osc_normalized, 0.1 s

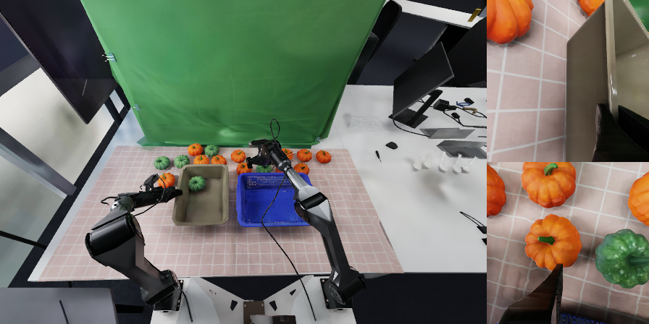R 522 -46 94, 36 12 -92, 23 -97 -4, 97. L 361 325 89, 53 -58 -62, 4 -72 69, 11. Camera -68 57 852, 62 -3 -78, -1 -100 3

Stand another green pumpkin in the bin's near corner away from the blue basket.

[0.006, -0.015, -0.009, -0.004, 0.005, -0.012, -0.96, 0.000, 0.000, 0.000, 0.000, 0.000, 0.000, 0.89]
